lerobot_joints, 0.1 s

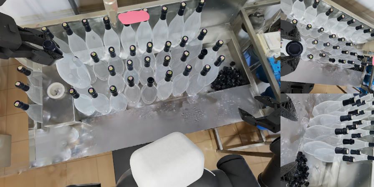R joints 23 -25 -71 -151 4 74 97, 266 -441 198, 74 32 -59, 40 -92 0, 92. L joints 8 147 32 -75 77 39 -90, 444 234 514, 14 -48 -87, -96 -28 0, 31. Camera 157 47 944, 29 -5 -96, -16 -99 0
{"right_j1.pos": 22.8, "right_j2.pos": -24.7, "right_j3.pos": -71.1, "right_j4.pos": -151.3, "right_j5.pos": 4.2, "right_j6.pos": 74.2, "right_j7.pos": 97.5, "right_grip.pos": 100, "left_j1.pos": 7.8, "left_j2.pos": 146.9, "left_j3.pos": 31.7, "left_j4.pos": -75.1, "left_j5.pos": 77.2, "left_j6.pos": 39.0, "left_j7.pos": -89.8, "left_grip.pos": 33}

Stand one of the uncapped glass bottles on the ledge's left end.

{"right_j1.pos": 22.8, "right_j2.pos": -24.7, "right_j3.pos": -71.1, "right_j4.pos": -151.3, "right_j5.pos": 4.2, "right_j6.pos": 74.2, "right_j7.pos": 97.5, "right_grip.pos": 100, "left_j1.pos": 7.5, "left_j2.pos": 147.0, "left_j3.pos": 31.3, "left_j4.pos": -75.2, "left_j5.pos": 76.9, "left_j6.pos": 39.3, "left_j7.pos": -89.8, "left_grip.pos": 0}
